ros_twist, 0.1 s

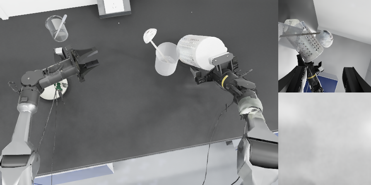R 526 -398 110, 82 18 -54, 23 -97 1, 99. L 575 9 209, 31 -95 -4, 23 3 97, 42. Camera 98 -55 990, 38 -7 -92, -19 -98 0

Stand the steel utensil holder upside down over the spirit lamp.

right_twist: {linear: {x: 0.000, y: 0.000, z: 0.000}, angular: {x: 0.00, y: 0.00, z: 0.00}}
right_gripper: {position: 0.099}
left_twist: {linear: {x: 0.000, y: 0.000, z: 0.000}, angular: {x: 0.00, y: 0.00, z: 0.00}}
left_gripper: {position: 0.042}
